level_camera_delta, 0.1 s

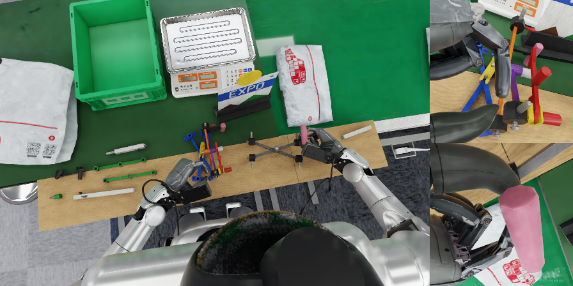R 301 909 216, -74 67 -2, 4 7 100, 7, tips 61 146 93, 65 135 129, 26 100 80, 23 99 84, 8 124 87. L -23 872 87, 78 62 8, -5 19 -98, 7, tips 36 -139 99, 21 -129 141, -11 -109 87, -17 -111 85, -26 -133 88. Camera 1008, 0 98 22, 100 0 0

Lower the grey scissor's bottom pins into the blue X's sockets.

R494461517489480503493i500500500r500500500 L509477512516523521509t501501503i500499501m500500500
